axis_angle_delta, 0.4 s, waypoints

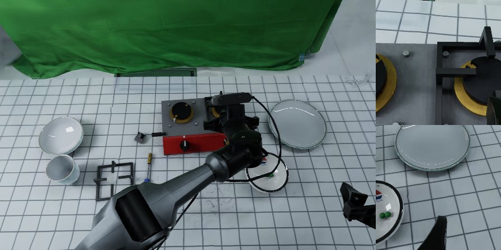R 211 -338 189, 74 -12 -66, -16 -99 0, 74. L 460 -88 81, 77 8 -64, 10 -99 0, 6. Camera 89 18 676, 49 1 -87, 1 -100 0

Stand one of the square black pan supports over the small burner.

right position: 0.0 0.0 0.0; gripper: 7.5
left position: -0.2 0.0 0.0; rotation: 0.27 0.08 -0.96 0.6; gripper: 0.0
